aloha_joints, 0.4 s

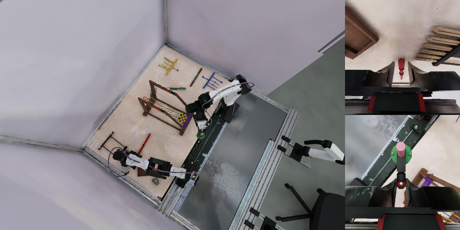R joints 53 85 69 -61 -42 -71, 102 -22 160, -45 54 -71, 78 63 -1, 25. L joints 17 121 86 -55 1 -77, 374 392 18, 0 0 -100, 100 8 0, 39. Camera 128 300 1298, 15 -24 -96, -84 -54 1
[0.303, 2.113, 1.506, -0.965, 0.012, -1.348, 0.43, 0.923, 1.486, 1.196, -1.061, -0.728, -1.242, 0.28]

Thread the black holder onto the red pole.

[0.303, 2.113, 1.501, -0.964, 0.011, -1.347, 0.38, 0.923, 1.486, 1.196, -1.061, -0.728, -1.242, 0.00]
